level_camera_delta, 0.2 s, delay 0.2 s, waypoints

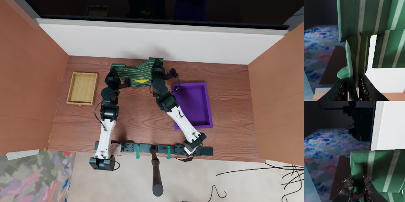R 28 682 399, -2 2 100, 0 100 -2, 11. L -211 724 369, -2 2 100, 1 100 -2, 12. Camera 1164, 0 97 26, 100 0 0

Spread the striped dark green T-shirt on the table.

R513484499502503499489 L509486501504503500488
